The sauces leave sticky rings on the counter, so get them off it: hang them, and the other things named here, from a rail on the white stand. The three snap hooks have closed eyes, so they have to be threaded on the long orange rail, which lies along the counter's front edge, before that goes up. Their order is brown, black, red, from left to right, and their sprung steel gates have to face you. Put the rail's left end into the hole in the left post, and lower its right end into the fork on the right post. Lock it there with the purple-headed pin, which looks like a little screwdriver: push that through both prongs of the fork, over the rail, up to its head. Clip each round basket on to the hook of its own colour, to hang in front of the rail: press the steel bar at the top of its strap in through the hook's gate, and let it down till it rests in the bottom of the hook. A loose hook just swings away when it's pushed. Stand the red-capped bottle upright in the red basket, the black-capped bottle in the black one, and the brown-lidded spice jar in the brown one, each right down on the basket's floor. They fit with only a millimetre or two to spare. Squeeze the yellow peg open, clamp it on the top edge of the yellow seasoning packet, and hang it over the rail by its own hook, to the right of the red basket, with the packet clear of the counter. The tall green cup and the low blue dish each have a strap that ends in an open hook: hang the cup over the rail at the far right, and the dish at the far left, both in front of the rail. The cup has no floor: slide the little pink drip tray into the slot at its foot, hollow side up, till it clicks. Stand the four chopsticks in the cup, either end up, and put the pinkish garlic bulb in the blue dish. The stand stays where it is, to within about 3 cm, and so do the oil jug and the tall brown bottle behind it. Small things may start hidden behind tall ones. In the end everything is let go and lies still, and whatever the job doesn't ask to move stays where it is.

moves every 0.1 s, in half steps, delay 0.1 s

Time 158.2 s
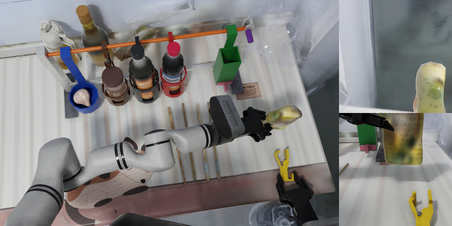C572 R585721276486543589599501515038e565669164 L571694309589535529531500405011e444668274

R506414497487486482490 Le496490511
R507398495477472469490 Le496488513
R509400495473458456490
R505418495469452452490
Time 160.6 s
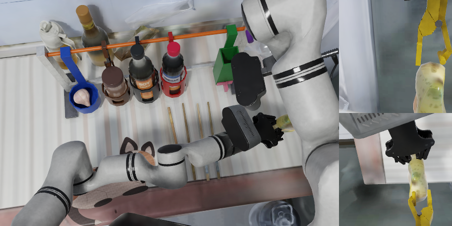C572 R578650307553585497492508599037e552595263 L576690305586536536538502407011e451668272

hold
hold
R502504502
R500512500498500498490
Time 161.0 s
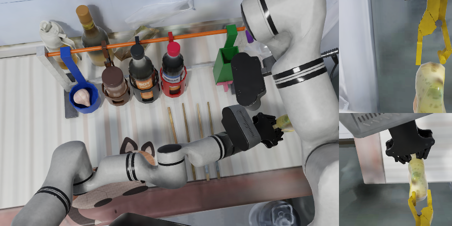C572 R578650307553584498492508599037e552596263 L575690305586536536537503407011e451668272

R500516500
R500518500496500499490
R500516500e488512504
R500516500498500498490
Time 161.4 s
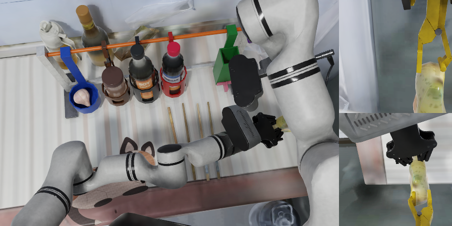C572 R578653307554584496492510599037e551597264 L575690305586536536537503407011e451668272

R500518500
R502514500
R502512500e496504503
R500514500e498504502
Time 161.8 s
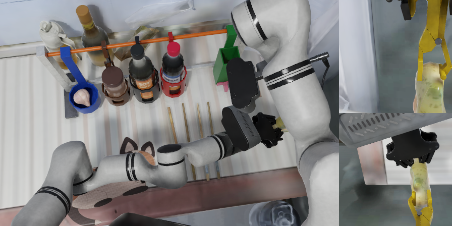C572 R578655307555584495492511599037e552598264 L575690305586536536537503407010e451668272

R502514500e498504502
R504514499498502500490e496506503
R504516499e496508503
R500516500
